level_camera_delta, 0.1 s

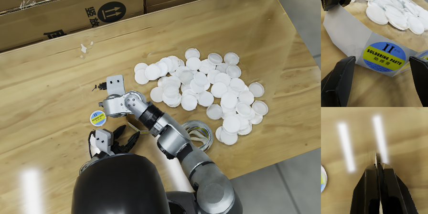R -123 721 258, -5 93 36, 99 0 15, 2. L -94 728 173, 58 24 78, 79 -40 -46, 55. Camera 763, 0 94 33, 100 0 0

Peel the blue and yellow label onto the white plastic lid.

R500500500500500500498 L505503506499501500499
